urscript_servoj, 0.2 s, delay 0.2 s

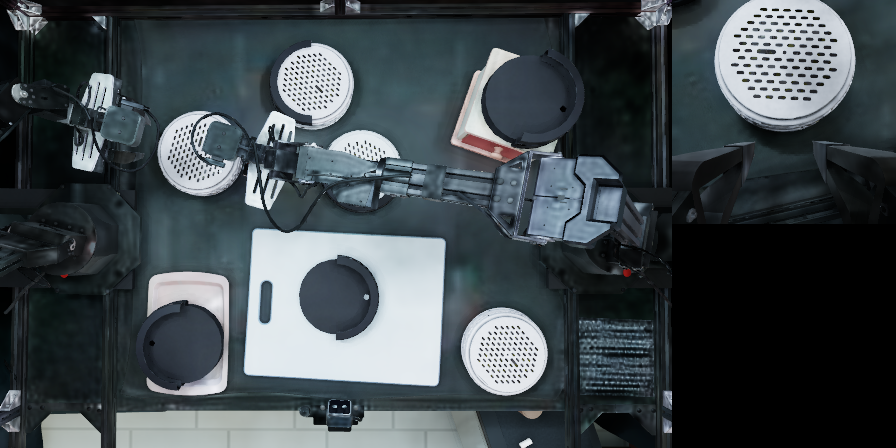R joints -11 37 -20 -6 37 11, 138 154 71, 16 54 -82, -96 29 0, 5. L joints 77 -22 55 -27 58 103, 176 343 78, -8 -40 -92, -98 22 -1, 49. Camera 2 -5 867, 3 1 -100, 0 -100 -1
servoj([-0.1956, 0.6539, -0.3491, -0.1098, 0.6397, 0.1862]) # right
rq_move(235) # right
servoj([1.3377, -0.3851, 0.9633, -0.4690, 1.0087, 1.7937]) # left
rq_move(50) # left

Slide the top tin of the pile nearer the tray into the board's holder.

servoj([-0.1950, 0.6627, -0.3351, -0.1155, 0.6148, 0.1934]) # right
rq_move(239) # right
servoj([1.3382, -0.3620, 0.9803, -0.4812, 0.9739, 1.8196]) # left
rq_move(48) # left
